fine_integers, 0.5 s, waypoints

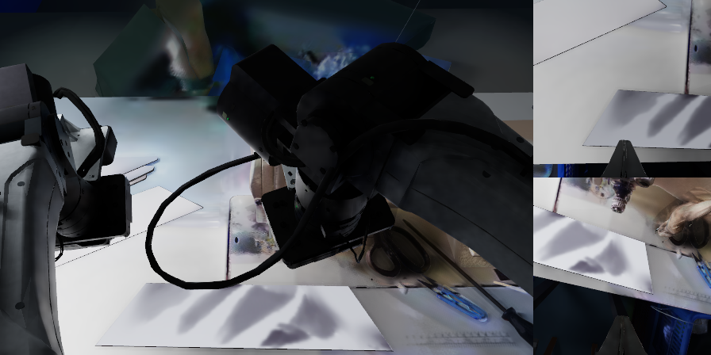R 201 -31 237, 32 -4 -94, 28 -95 14, 0. L 256 209 180, 38 -8 -92, 5 -99 11, 0. Camera -100 31 675, 66 -1 -75, -2 -100 0
20071,-3095,23713,29726,4659,4860,0,25574,20945,17958,29842,1127,5808,0

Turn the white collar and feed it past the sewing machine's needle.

21063,3044,8872,28167,6712,2919,0,25821,20210,7567,28508,2183,5459,0
